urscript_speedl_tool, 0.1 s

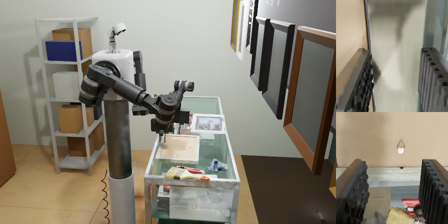R 50 711 1608, 0 100 -1, 99 0 -14, 28. L -36 844 1776, 0 100 -1, -99 1 12, 24. Camera 877, 0 34 94, 100 0 0

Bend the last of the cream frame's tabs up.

speedl(in_tool([-0.009, 0.007, 0.036, -0.02, -0.03, 0.02]), a=5) # right
rq_move(165) # right
speedl(in_tool([-0.002, -0.016, -0.005, 0.03, 0.01, -0.08]), a=5) # left
rq_move(129) # left
